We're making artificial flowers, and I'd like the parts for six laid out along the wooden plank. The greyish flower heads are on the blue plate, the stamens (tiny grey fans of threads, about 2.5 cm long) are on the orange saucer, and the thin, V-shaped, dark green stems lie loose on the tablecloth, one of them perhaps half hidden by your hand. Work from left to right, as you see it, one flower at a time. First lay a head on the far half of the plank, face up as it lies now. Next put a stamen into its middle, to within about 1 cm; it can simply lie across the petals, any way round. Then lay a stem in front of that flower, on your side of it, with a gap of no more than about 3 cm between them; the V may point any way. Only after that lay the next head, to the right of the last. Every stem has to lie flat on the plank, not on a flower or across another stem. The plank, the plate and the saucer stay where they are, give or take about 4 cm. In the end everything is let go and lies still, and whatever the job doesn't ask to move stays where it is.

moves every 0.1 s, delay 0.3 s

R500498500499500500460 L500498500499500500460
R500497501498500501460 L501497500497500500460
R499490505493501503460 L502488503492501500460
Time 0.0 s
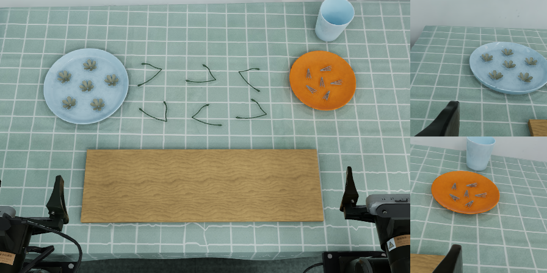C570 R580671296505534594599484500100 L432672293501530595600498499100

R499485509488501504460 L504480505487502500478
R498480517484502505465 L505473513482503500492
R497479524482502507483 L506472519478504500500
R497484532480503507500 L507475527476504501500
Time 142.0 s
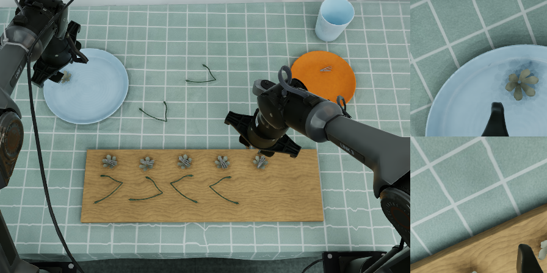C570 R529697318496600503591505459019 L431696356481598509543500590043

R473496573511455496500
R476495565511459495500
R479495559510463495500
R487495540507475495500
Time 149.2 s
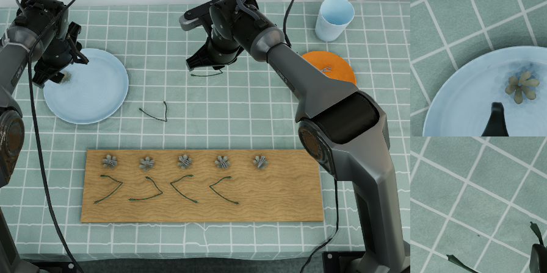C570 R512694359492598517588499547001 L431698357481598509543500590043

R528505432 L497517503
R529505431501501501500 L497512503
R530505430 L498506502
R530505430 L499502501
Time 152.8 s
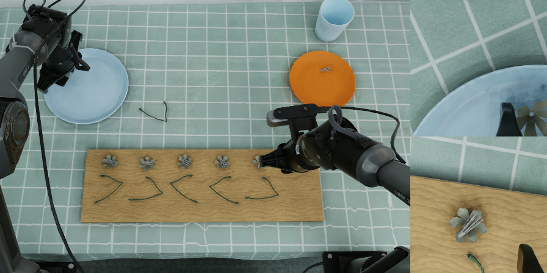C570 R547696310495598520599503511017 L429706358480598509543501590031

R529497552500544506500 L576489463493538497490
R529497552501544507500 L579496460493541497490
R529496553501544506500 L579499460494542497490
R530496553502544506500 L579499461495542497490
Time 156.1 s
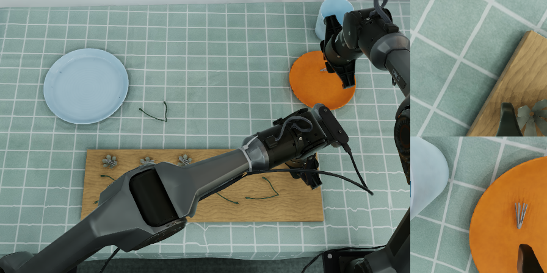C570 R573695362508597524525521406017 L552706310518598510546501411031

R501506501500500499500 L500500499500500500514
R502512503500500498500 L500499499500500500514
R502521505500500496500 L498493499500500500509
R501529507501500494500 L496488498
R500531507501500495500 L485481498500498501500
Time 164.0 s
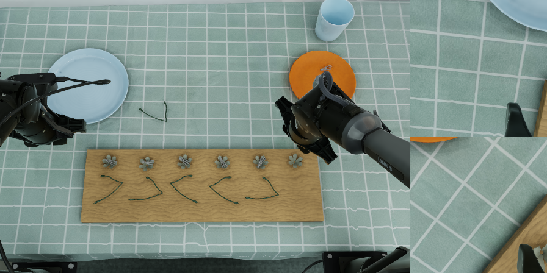C570 R554693321517598513561501420017 L438691317498599511600501506023

R531502570503510494500 L580507531502504499500
R529502564503509494500 L572507527502503499500
R527502557502509494500 L564506522501503500500
R520502539501506495500 L544504515
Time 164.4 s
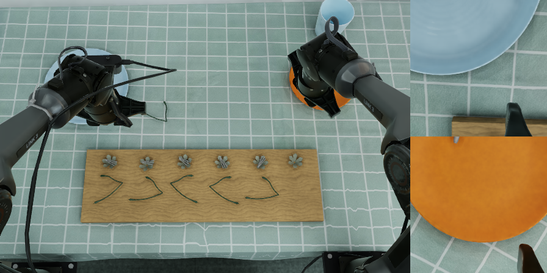C570 R562694345523596514550501413017 L464694329500599514600500501023

R515502525501503496500 L527502509
R510502512500501497500 L513500504
R507501507 L506499502
R506501505 L504499501
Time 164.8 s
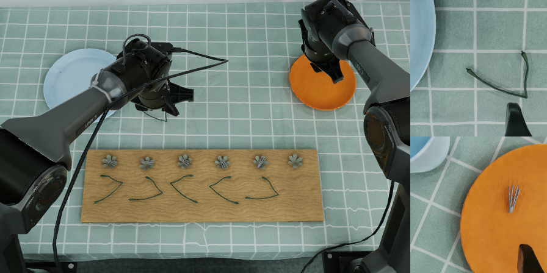C570 R567694361528595514542501409017 L482696336500599515600500497023

R506501504 L503499500
R506501504 L503498500
R506501504 L503498501
R505500504 L503499501
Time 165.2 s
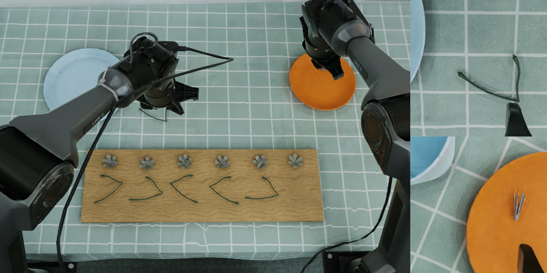C570 R568694363529595513541500409017 L485697337500599514600501497023

R503500503 L502499501
hold
hold
hold
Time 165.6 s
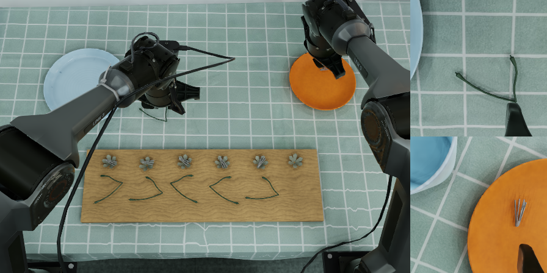C570 R569695364530595513541500409017 L485696337500599515600500497023

hold
R502507501 L500508501
R505513502500499500500 L500515502
R508522503501497500500 L500524504
R509527504501495500500 L499529505
R508528505501496501500 L499530505
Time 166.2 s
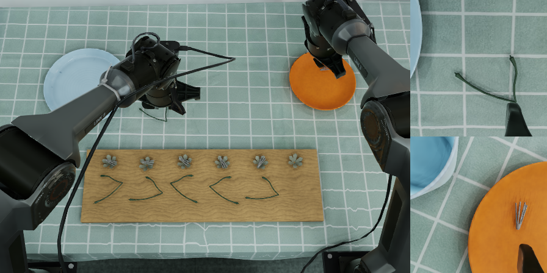C570 R570695364530594513541500409017 L485697337500599514600501497023

R507527505501497501500 L499528505
R504520504 L499521505
R503515503 L499516504
R501509501 L499509503
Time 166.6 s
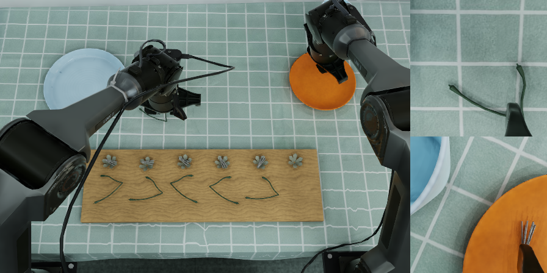C570 R573703365530594513542499409017 L486706338499599513600502497023

R500505501 L498505503
R499503500 L498502502
R498503500 L498502502
R498503500 L498502502
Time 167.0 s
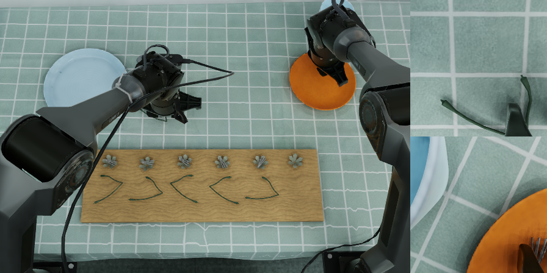C570 R575707366530594514543500410017 L486710338499599513600502496023

R498503500 L498502502
R499502500 L498502501
L498501501
L498501500
L498501500
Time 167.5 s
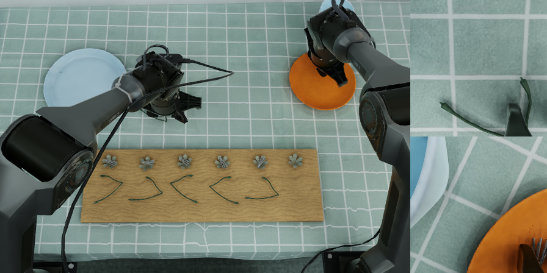C570 R575708366530594514543500410017 L486710339499599514600501497023

L498501500
L498501499
L499501499
hold
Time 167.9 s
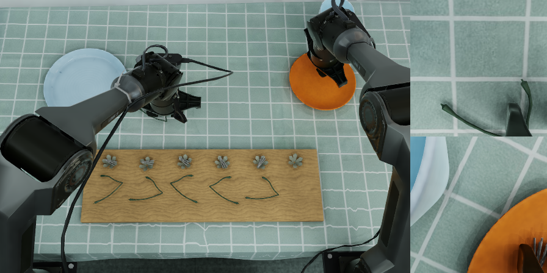C570 R574708366530594515544500410017 L486710339500599514600501497023

hold
R500501500
R500502500
R500502500500500500482 L499501499500500500478
R500502500500500500482 L499501499500500500478
R500502500499500500495 L501501499500500500492
R500501499499500500495 L503501499
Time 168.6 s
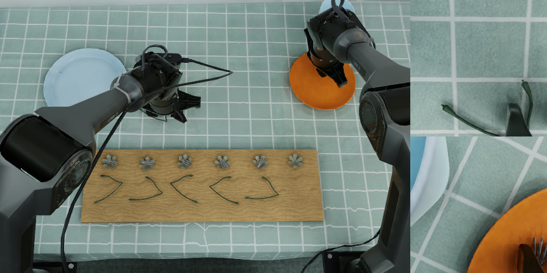C570 R574708366530594515544500410011 L485710339500599515600501497016

R500501499499500500495 L503501499
L502501499
R498495499 L502495498
R496489498 L502489497
R491479493500499500495 L502478495
R487469488500498500495 L501467494
R478463472500492501495 L501460495
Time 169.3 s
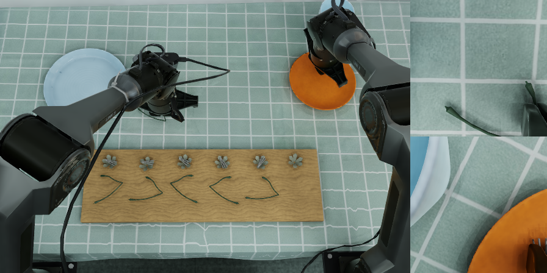C570 R575708366530594515544500410005 L484710339499599515600501498001

R472463456499486502495 L501458497
R469473440499480502495 L502466499
R468482434500477503495 L502475500
R468489433501475503495 L503483501
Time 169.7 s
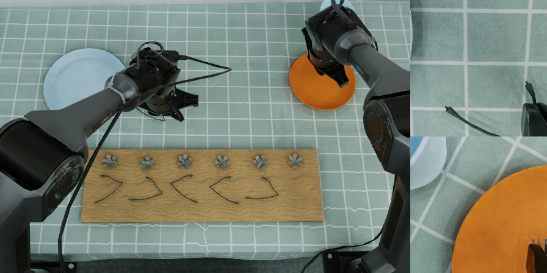C570 R572702363530594516547500412005 L484705337499599514600502497001

R468492434502474502495 L503486502
R469492434503474502495 L503487502
R470492434503474501495 L503487502
R474493441504476501495 L503487502
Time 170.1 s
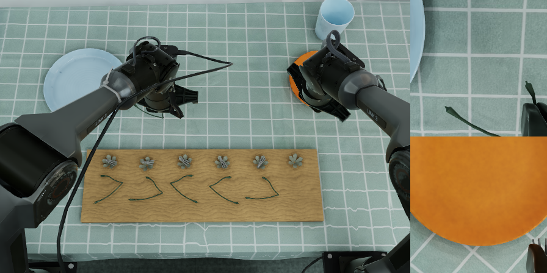C570 R562695337524595519570497429005 L484700337498599514600502498001

R476494447504478500495 L503489502
R483494465504485501495 L502493501
R490495479503492501495 L501497500
R495495492502497501495
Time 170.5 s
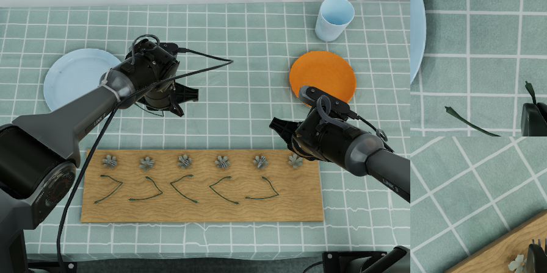C570 R555694316518595525586497449005 L484698337499599515600502498001

R497496497
R499496499
R499496500
R499497500
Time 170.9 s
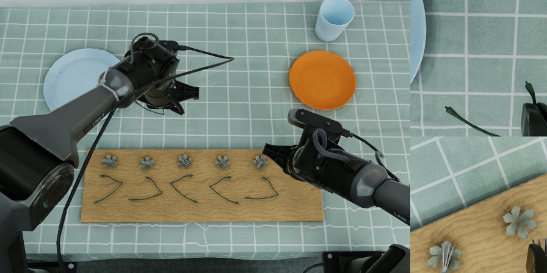C570 R551693306514595529593498463005 L485696337499599515600501498001

R499497500
R500497500
hold
hold
hold
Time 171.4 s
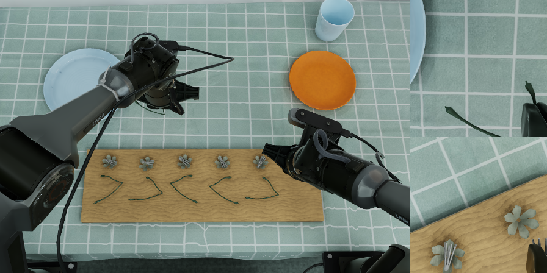C570 R550693306513595530593499462005 L485696337499599515600501498001

hold
R501505502
R502510504
R503518506
R503524509
R503522508
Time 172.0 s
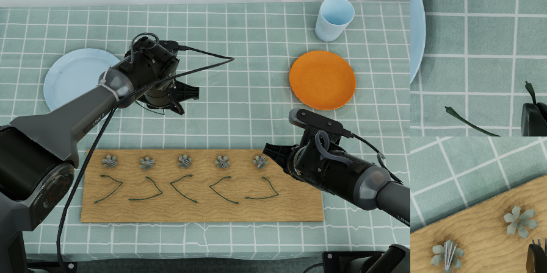C570 R551693306513594530593499462005 L485696337499599515600501498001

R502518507
R501513505
R501510504
R501507502
